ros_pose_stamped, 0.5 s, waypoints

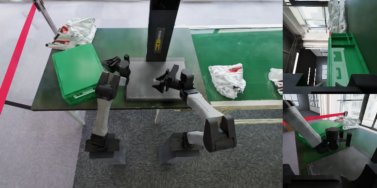R 325 -71 170, 45 87 -22, 89 -46 -1, 53. L 526 279 109, 64 77 1, 0 1 -100, 28. Camera -140 34 914, 47 -2 -88, -2 -100 1
right_pose: {position: {x: 0.3247, y: -0.0707, z: 0.1700}, orientation: {x: -0.671, y: -0.400, z: -0.532, w: 0.328}}
right_gripper: {position: 0.0529}
left_pose: {position: {x: 0.5255, y: 0.2788, z: 0.1094}, orientation: {x: -0.662, y: 0.240, z: -0.238, w: 0.669}}
left_gripper: {position: 0.0280}

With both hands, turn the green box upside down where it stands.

right_pose: {position: {x: 0.3246, y: -0.0706, z: 0.1700}, orientation: {x: -0.671, y: -0.400, z: -0.531, w: 0.328}}
right_gripper: {position: 0.0550}
left_pose: {position: {x: 0.5175, y: 0.2786, z: 0.1036}, orientation: {x: -0.660, y: 0.265, z: -0.243, w: 0.659}}
left_gripper: {position: 0.0277}
